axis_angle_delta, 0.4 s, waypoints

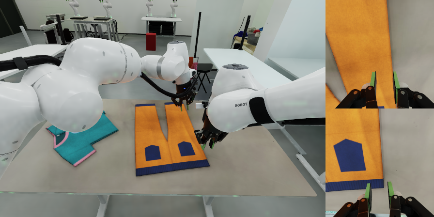R 332 -199 72, 0 0 -100, 16 -99 0, 34. L 581 -134 77, -1 -21 -98, 3 -98 21, 29. Camera -76 6 578, 79 -3 -61, -1 -100 3

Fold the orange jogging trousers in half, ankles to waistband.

right position: 0.0 0.0 0.0; gripper: 3.4
left position: 3.3 -2.3 -0.6; rotation: -0.31 -0.16 0.94 7.6; gripper: 2.9
